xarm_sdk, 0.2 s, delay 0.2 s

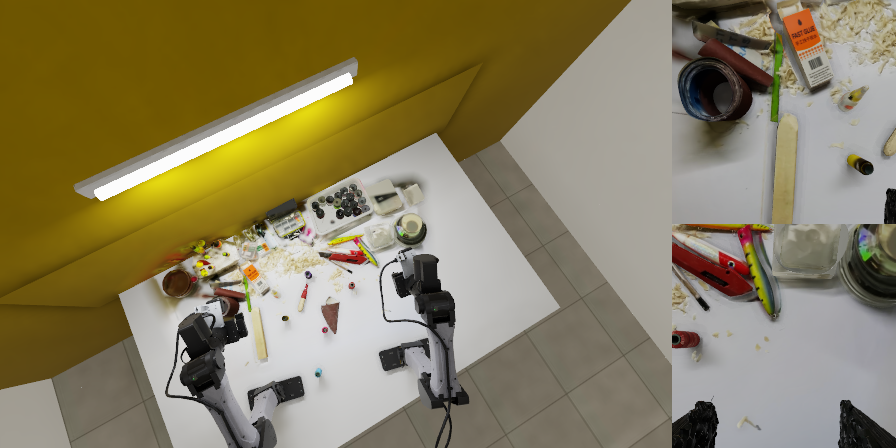R 272 -268 291, 44 4 -90, 9 -100 0, 53. L 277 288 297, 44 -4 -90, 0 -100 4, 94. Camera 205 -34 1314, 26 -7 -96, -27 -96 0
right.set_servo_cartesian([271.9, -268.2, 290.7, -179.7, -26.4, 5.1])
right.set_gripper_position(481)
left.set_servo_cartesian([276.9, 288.3, 297.2, 177.5, -25.9, 0.9])
left.set_gripper_position(850)

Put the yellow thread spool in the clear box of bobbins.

right.set_servo_cartesian([266.4, -213.8, 279.8, -178.9, -30.5, 11.2])
right.set_gripper_position(456)
